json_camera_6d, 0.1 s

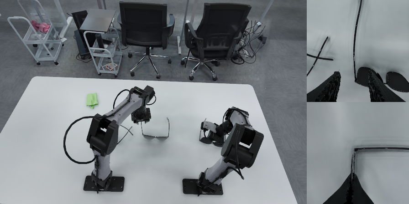R 316 216 933, -40 59 70, 31 -63 71, 2. L -67 115 926, -2 60 80, 99 -11 11, 40. Camera 936, 2 -54 -84
{"right": {"position": [0.316, 0.216, 0.933], "rotation": [-0.862, -0.503, -0.064, 0.314, -0.629, 0.712], "gripper": 0.002}, "left": {"position": [-0.067, 0.115, 0.926], "rotation": [-0.151, -0.792, 0.592, 0.988, -0.110, 0.105], "gripper": 0.040}}

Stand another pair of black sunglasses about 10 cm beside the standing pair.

{"right": {"position": [0.315, 0.211, 0.929], "rotation": [-0.861, -0.504, -0.065, 0.318, -0.634, 0.705], "gripper": 0.000}, "left": {"position": [-0.066, 0.114, 0.927], "rotation": [-0.158, -0.797, 0.583, 0.987, -0.125, 0.097], "gripper": 0.040}}
